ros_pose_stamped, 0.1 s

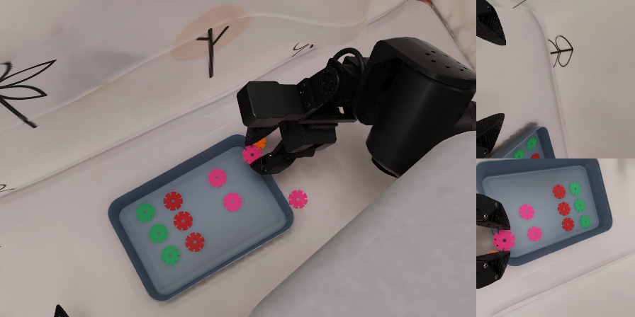R 339 -50 72, 12 47 -87, 97 -23 0, 30. L 267 340 97, 78 -22 -58, -28 -96 0, 92. Camera 156 62 880, 22 -10 -97, -43 -90 0
right_pose: {position: {x: 0.3386, y: -0.0498, z: 0.0723}, orientation: {x: -0.759, y: -0.600, z: -0.199, w: 0.155}}
right_gripper: {position: 0.0299}
left_pose: {position: {x: 0.2672, y: 0.3403, z: 0.0971}, orientation: {x: 0.881, y: -0.125, z: 0.452, w: 0.062}}
left_gripper: {position: 0.0924}

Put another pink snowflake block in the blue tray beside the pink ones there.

right_pose: {position: {x: 0.3219, y: -0.0193, z: 0.0514}, orientation: {x: -0.698, y: -0.672, z: -0.180, w: 0.170}}
right_gripper: {position: 0.0193}
